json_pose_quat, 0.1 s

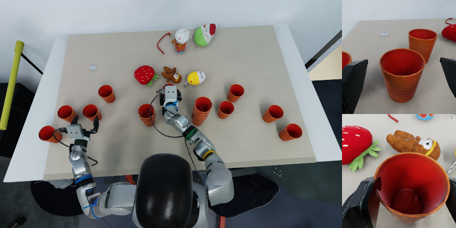R 446 -31 65, 92 -3 -39, -3 -100 0, 67. L 329 337 101, 99 -8 -10, -8 -100 0, 81. Camera 2 1 872, 38 -3 -93, -9 -100 0
{"right": {"position": [0.446, -0.031, 0.065], "rotation": [0.010, 0.834, -0.011, 0.552], "gripper": 0.067}, "left": {"position": [0.329, 0.337, 0.101], "rotation": [0.029, 0.741, -0.029, 0.671], "gripper": 0.081}}

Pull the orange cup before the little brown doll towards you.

{"right": {"position": [0.442, -0.028, 0.083], "rotation": [-0.001, 0.834, 0.005, 0.552], "gripper": 0.055}, "left": {"gripper": 0.082}}
